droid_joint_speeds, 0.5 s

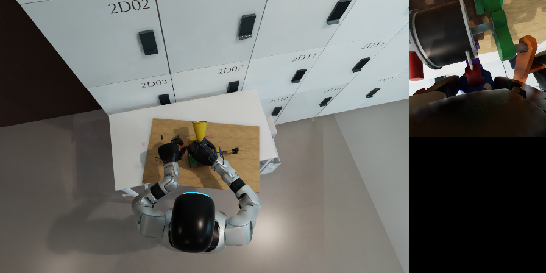R joints -34 -24 48 15 -104 4 -28, 365 17 120, 77 19 -61, -7 97 21, 41, tips -28 59 137, -29 108 128, -55 42 57. L joints -21 29 -41 -21 20 66 26, 342 96 113, 50 -54 -68, 86 24 45, 14, tips 24 71 127, 29 94 125, 56 43 50. Camera -14 -21 1181, 36 2 -93, 8 -100 1

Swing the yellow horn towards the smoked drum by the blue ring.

[0.00, 0.00, 0.00, -0.01, 0.00, 0.00, 0.00, 1.00, 0.000, 0.000, 0.000, 0.000, 0.000, 0.000, 0.000, 0.000, 0.000, -0.03, -0.03, -0.02, 0.01, 0.01, 0.04, 0.00, 1.00, 0.000, 0.000, 0.000, 0.000, 0.000, 0.000, 0.000, 0.000, 0.000]
